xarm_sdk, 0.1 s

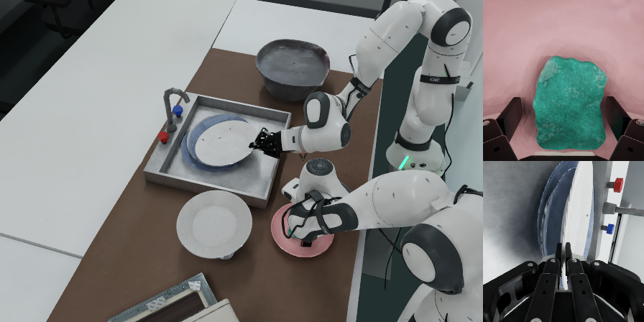R 541 -123 109, 84 -9 -53, 53 -2 85, 6. L 309 103 7, 1 0 -100, 27 -96 0, 82. Camera 301 799 1192, 19 -60 -77, -96 -29 0
right.set_servo_cartesian([540.9, -123.2, 108.9, 122.3, 1.9, 85.0])
right.set_gripper_position(63)
left.set_servo_cartesian([309.0, 102.8, 7.3, 180.0, -0.4, 15.6])
left.set_gripper_position(800)

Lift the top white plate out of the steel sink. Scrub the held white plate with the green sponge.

right.set_servo_cartesian([536.6, -128.8, 118.2, 121.3, 2.0, 84.5])
right.set_gripper_position(4)
left.set_servo_cartesian([310.6, 98.9, 2.3, 180.0, 0.4, 15.5])
left.set_gripper_position(798)
